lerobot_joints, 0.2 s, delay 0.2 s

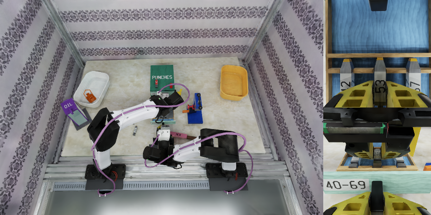R joints 84 107 46 8 77 53, 203 9 97, 98 1 -18, 1 -100 0, 12. L joints -55 108 83 -50 -21 -51, 289 9 103, 44 1 -90, 0 -100 -1, 12. Camera -162 3 957, 49 1 -87, -1 -100 -2
{"right_j1.pos": 83.5, "right_j2.pos": 107.5, "right_j3.pos": 46.2, "right_j4.pos": 7.6, "right_j5.pos": 76.8, "right_j6.pos": 53.3, "right_grip.pos": 13, "left_j1.pos": -54.8, "left_j2.pos": 108.0, "left_j3.pos": 83.2, "left_j4.pos": -49.9, "left_j5.pos": -20.6, "left_j6.pos": -51.4, "left_grip.pos": 13}

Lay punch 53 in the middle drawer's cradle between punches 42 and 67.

{"right_j1.pos": 83.5, "right_j2.pos": 107.5, "right_j3.pos": 46.2, "right_j4.pos": 7.6, "right_j5.pos": 76.8, "right_j6.pos": 53.3, "right_grip.pos": 0, "left_j1.pos": -54.8, "left_j2.pos": 107.1, "left_j3.pos": 84.1, "left_j4.pos": -51.7, "left_j5.pos": -20.7, "left_j6.pos": -51.5, "left_grip.pos": 29}
